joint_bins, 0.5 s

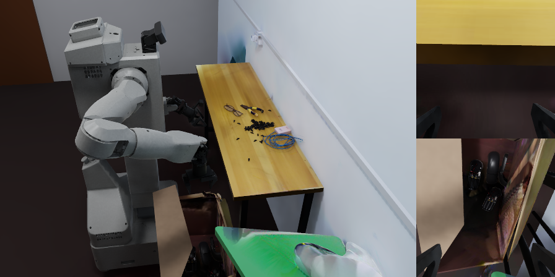R joints -49 -110 77 135 1 -18 61, 262 -444 43, 0 -1 -100, 99 16 0, 89. L joints -38 4 4 -136 6 47 -1, 366 252 -55, 78 1 -62, 2 -100 0, 89. Camera 133 -1592 1090, 12 82 -56, 99 -14 0

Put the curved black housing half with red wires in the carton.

done
